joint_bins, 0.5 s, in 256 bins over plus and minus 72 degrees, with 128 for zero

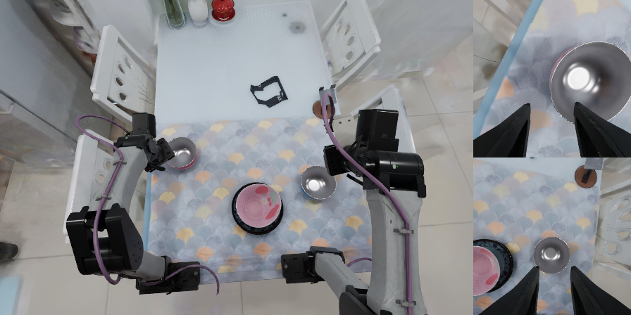R joints -9 72 83 -74 -2 -18, 275 -266 296, 47 -4 -88, 13 -98 11, 30. L joints 1 100 72 -47 -2 -30, 372 244 112, 26 5 -97, 50 -86 9, 42. Camera 55 -5 885, 36 -1 -93, -7 -100 -2

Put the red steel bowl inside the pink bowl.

126 132 134 126 127 132 85 128 128 128 129 128 128 120
